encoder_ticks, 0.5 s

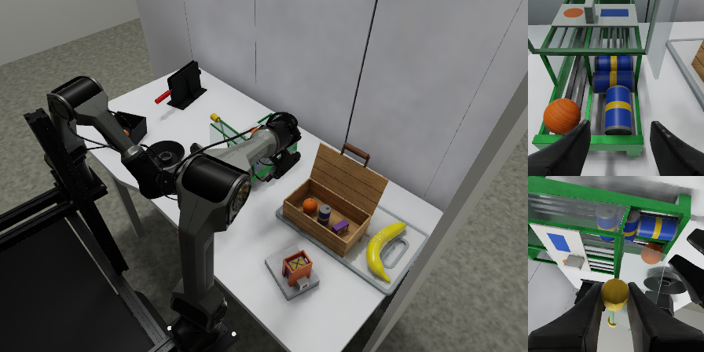R joints 15 98 -73 42 50 77, 359 -76 191, 23 60 -76, -96 3 -27, 21. L joints -71 117 -60 -97 -57 49, 283 -21 89, 86 -5 -51, -5 -100 1, 54. Camera -122 -603 836, 48 49 -73, 72 -70 0
2221,3165,1215,2527,2617,2929,21,1235,3376,1366,939,1404,2607,54

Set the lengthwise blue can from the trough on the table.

2221,3165,1215,2527,2617,2929,18,1290,3425,1327,976,1437,2604,41
